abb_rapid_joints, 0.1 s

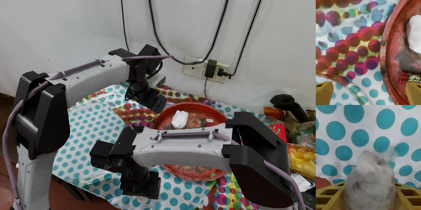R joints 72 117 89 -67 0 81, 107 37 62, -3 -9 -100, -15 -98 9, 40. L joints -35 121 106 -57 -1 -3, 399 35 123, 28 -16 -95, -53 -85 -1, 80. Camera -97 -6 674, 66 1 -75, 1 -100 0
T_ROB_R: MoveAbsJ [72.3,117.3,88.8,-67.2,0.2,81.3], vmax, fine, tool0;
T_ROB_R: g_MoveTo 39.7;
T_ROB_L: MoveAbsJ [-34.9,121.1,106.1,-56.7,-0.8,-2.7], vmax, fine, tool0;
T_ROB_L: g_MoveTo 79.7;

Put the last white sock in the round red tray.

T_ROB_R: MoveAbsJ [66.4,110.1,88.5,-69.2,0.2,76.5], vmax, fine, tool0;
T_ROB_R: g_MoveTo 35.1;
T_ROB_L: g_MoveTo 79.8;
